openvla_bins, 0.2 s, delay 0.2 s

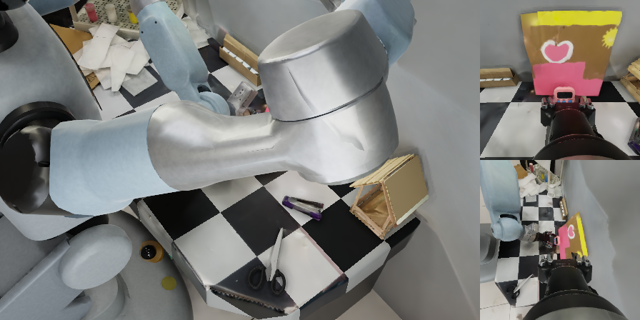R 166 -152 944, -8 24 97, 85 -49 19, 60. L 113 -74 1208, 62 7 78, 58 64 -51, 67. Camera 930, 1 -63 -78

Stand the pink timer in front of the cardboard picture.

128 128 128 128 128 128 147 128 128 128 128 128 127 234
